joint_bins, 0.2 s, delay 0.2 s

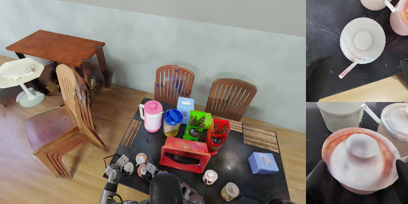R joints -37 -12 48 23 16 12 17, 274 94 36, 37 80 -46, 90 -43 -1, 59. L joints -19 46 1 -13 13 65 -68, 269 218 99, 36 -30 -88, -64 -76 0, 82. Camera -111 69 1151, 67 -4 -74, -4 -100 2

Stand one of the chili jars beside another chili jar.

128 128 128 128 128 128 128 163 128 128 128 128 128 128 128 255
